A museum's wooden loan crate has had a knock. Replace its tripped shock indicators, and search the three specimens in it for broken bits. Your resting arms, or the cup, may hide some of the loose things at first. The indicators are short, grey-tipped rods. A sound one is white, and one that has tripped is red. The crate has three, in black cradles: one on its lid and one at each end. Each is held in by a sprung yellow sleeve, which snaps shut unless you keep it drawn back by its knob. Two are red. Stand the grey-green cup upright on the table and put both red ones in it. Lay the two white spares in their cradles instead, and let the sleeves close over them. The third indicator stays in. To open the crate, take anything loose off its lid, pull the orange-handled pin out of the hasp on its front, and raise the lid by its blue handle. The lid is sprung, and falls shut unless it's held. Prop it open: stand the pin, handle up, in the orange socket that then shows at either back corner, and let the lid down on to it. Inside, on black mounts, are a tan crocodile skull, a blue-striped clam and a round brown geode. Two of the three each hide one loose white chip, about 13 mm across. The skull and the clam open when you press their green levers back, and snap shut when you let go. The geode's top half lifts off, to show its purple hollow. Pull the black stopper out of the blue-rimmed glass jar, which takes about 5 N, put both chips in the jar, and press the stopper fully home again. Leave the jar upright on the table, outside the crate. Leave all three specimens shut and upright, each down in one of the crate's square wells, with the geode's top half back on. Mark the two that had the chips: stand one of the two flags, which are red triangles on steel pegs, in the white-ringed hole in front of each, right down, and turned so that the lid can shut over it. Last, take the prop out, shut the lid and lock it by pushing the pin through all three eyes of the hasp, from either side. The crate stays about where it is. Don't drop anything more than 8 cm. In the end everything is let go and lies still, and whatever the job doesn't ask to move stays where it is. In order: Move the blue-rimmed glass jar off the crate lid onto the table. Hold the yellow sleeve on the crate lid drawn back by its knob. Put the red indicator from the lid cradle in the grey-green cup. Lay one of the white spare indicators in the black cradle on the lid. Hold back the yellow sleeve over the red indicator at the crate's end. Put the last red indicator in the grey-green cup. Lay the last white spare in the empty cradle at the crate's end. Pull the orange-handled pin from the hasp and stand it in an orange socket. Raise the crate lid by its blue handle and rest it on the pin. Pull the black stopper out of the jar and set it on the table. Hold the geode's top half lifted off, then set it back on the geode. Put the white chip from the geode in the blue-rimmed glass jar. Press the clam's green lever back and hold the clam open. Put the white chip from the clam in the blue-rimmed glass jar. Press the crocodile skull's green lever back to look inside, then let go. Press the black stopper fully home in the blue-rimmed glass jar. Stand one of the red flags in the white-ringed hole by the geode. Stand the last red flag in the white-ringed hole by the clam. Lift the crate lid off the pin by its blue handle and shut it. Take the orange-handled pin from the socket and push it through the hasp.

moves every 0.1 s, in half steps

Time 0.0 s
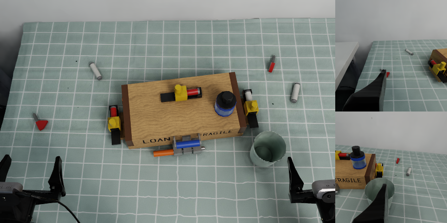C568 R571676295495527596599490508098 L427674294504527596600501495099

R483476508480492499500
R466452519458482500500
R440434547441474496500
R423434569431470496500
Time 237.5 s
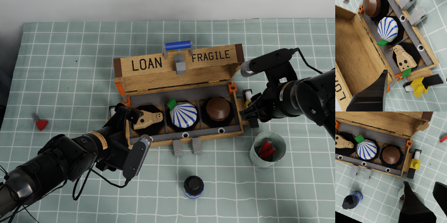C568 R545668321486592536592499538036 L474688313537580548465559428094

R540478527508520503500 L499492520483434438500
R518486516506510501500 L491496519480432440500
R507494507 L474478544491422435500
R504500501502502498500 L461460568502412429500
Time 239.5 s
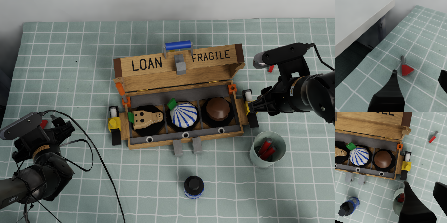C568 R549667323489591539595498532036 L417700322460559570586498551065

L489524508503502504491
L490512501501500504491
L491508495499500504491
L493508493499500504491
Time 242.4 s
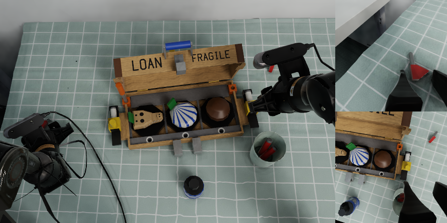C568 R549667323489591539595498532036 L412712325460560570587501549043

L497508525506500499500
L501500518
L502498516
L502496512
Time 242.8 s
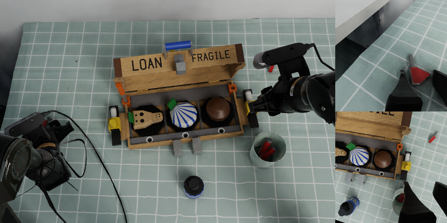C568 R549667323489591539595498532036 L412713327460558571587501549043

L503496510
L503496508
L503496510
L503496510
L503496510
L503496510
L503496510
L503496510
L503498506
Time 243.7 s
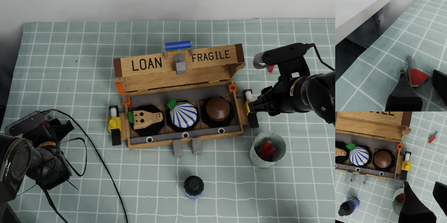C568 R549667323489591539595498532036 L412713328460558571587500549043

hold
hold
hold
L500500500500500498495
L500500500500500498495
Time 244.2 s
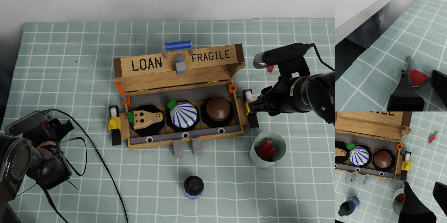C568 R549667323489591539595498532036 L412713328460558571587500549040

L500500500500500498490
L502500502502500498490
L502500502502500498490
L502498502500500500490
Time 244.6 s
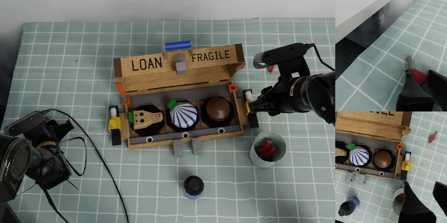C568 R549667323489591539595498532036 L412713328460558571587499550028

L500498500500500500490
L502500500500502500495
L502500500500502500495
L500498500500502500495
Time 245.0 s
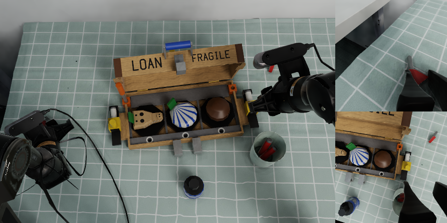C568 R549667323489591539595498532036 L412713328460558571587499550028

L500500500500500500505
L500476498
L498452498
L539430491499528504500
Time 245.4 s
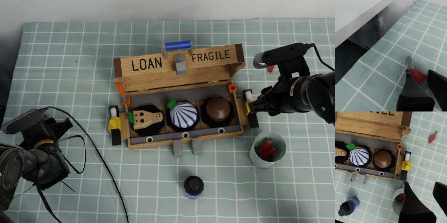C568 R549667323489591539595498532036 L413708328462558572588497548028

L578420483499554508500
L608422465502576516500
L622428451503590522500
L626440446504594532500
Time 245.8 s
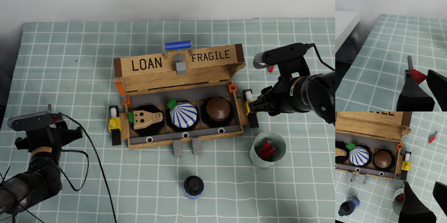C568 R549667323489591539595498532036 L429694324489553584599503511028

L628450448506596540500
L632460465504596546500
L635466481505594550500
L637476497503592554500
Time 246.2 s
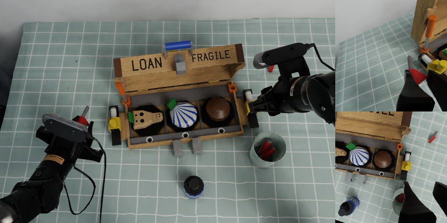C568 R549667323489591539595498532036 L450688319522554581588526459028

L636480505506588556500
L630496502505588562500
L623512497505590568500
L621506501515588567500
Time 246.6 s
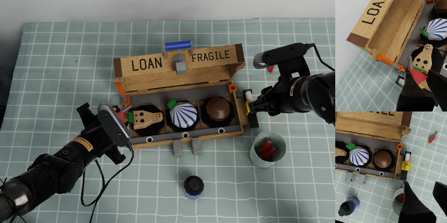C568 R549667323489591539595498532036 L471686321541562567545550426028

L620492508527584561500
L604510494521584564500
L586532478510582571500
L579538475512578573500
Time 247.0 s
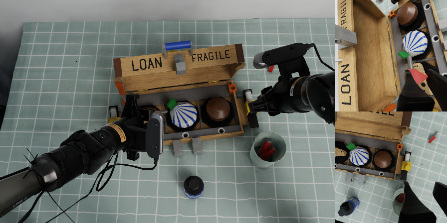C568 R549667323489591539595498532036 L488688321546572553487564424028

L580528481518578568500
L583514490524576559500
L586508494528576557500
L580510493530574558500
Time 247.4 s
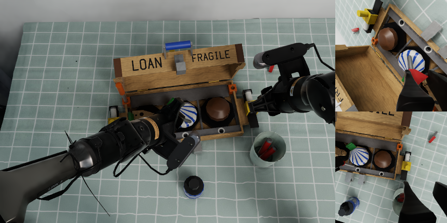C568 R549667323489591539595498532036 L502690320541580544438559449028

L574512494533574562500
L570512494535574566500
L566510497538574567500
L566506497540572567500
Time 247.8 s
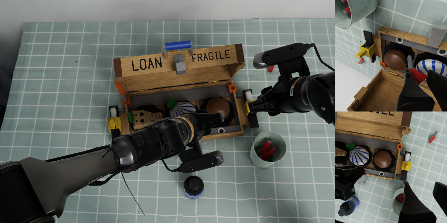C568 R549667323489591539595498532036 L515692320531584545408538492028

L564504499542570567500
L558510498539560561500
L550518499536552556500
L526530496521532537500
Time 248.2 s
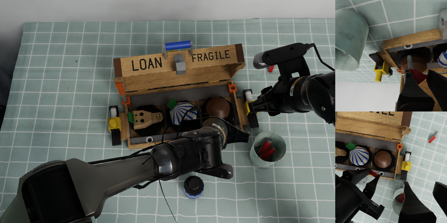C568 R549667323489591539595498532036 L525694320521582553404506529028

L503538495509514521500
L495528495503504510500
L495516495501502506500
L496508499501500504500
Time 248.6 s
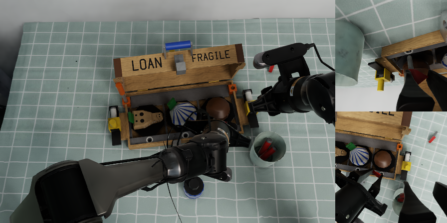C568 R549667323489591539595498532036 L526697321519582554405501532028

L496502503
L496500503
hold
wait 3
L496506501
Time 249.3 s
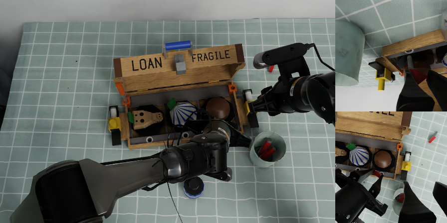C568 R549667323489591539595498532036 L526697321519582554405500533028

L490512501501498506500
L490514503499498506500
L490514503499498506500
L492508503
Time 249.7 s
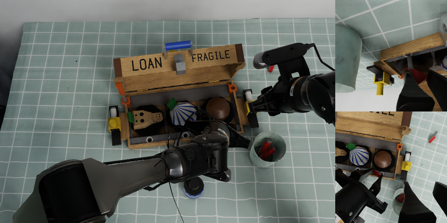C568 R549667323489591539595498532036 L525699321517582554405498532028

L492504503
L498500502
L502500502500500498500
hold
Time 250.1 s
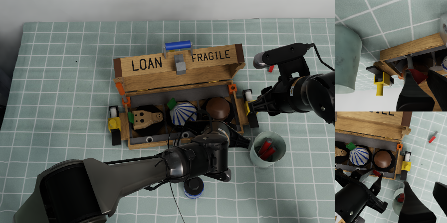C568 R549667323489591539595498532036 L525699321517582554405498532028

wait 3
L494508501500500502500
L490516499
L492522499
L494524499
L496522499
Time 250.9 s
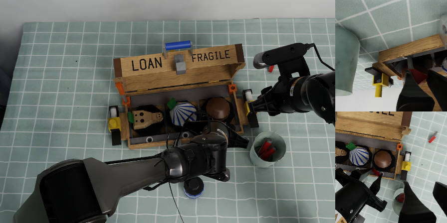C568 R549667323489591539595498532036 L525700321517582554405499532028

L494524499
L494524497
L490520497499500506500
L494512499
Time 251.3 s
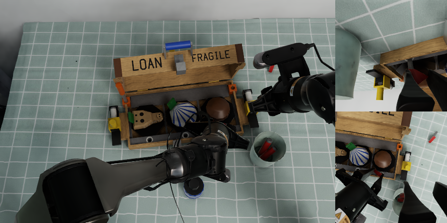C568 R549667323489591539595498532036 L526701321518582554406499533028

L498504500498500502500
hold
hold
hold
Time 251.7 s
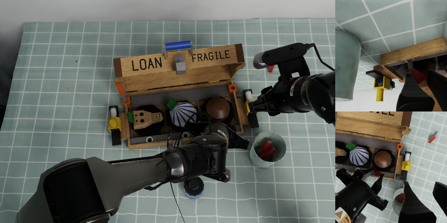C568 R549667323489591539595498532036 L526702321518582554406499533028

hold
R501474482511498507500 L492510503488498502500
R505448461522498511500 L487518508476498503500
R498416440539494521492 L487516508480498503500
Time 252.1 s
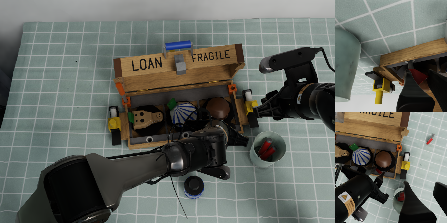C568 R550661319486587547595499532034 L526703322518586548405502533028

R490398427551490529492 L486512504488498504500
R445426465551484545500 L492506501496500503518
R404458507549480560500 L500502500498500500518
R414502562541500561508 L500502500500500500510
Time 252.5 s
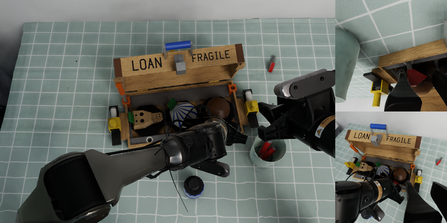C568 R541651314462564567591512541030 L525703322518587545405503532045

R443528599534520558508
R486564587516532540500 L492480485500500502500
R515592563499534522500 L484460470499500504500
R583598557497552505500 L461446479491476493500
